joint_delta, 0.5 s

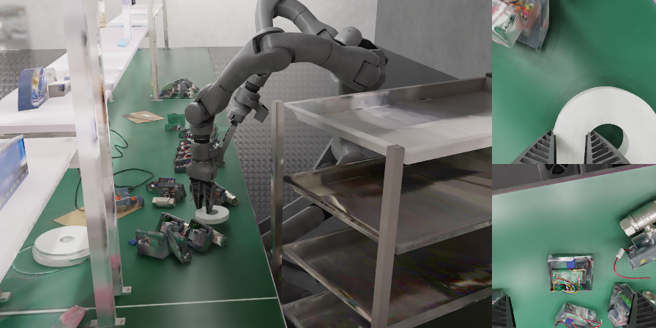R joints 57 -42 -150 -151 -13 -21 54, 415 -156 181, 42 -6 -90, 15 99 0, 119. L joints -31 22 145 -94 -35 6 -47, 503 134 55, 0 0 -100, -77 64 0, 30. Camera 528 1787 815, -9 -93 -34, -99 10 0

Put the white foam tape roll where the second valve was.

R500500500500500500500501 L539462474591494475467496
